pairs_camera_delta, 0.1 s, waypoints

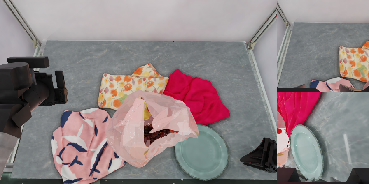R 398 261 688, -61 2 79, 68 52 51, 31. L -279 4 620, -1 -37 93, 100 0 1, 73. Camera 801, 0 -43 -90

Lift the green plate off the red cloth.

R: position x=-17 y=+8 z=-5 rotation rx=-2.1 ry=-4.6 rz=+2.5 grip=-1 | L: position x=+0 y=+0 z=+0
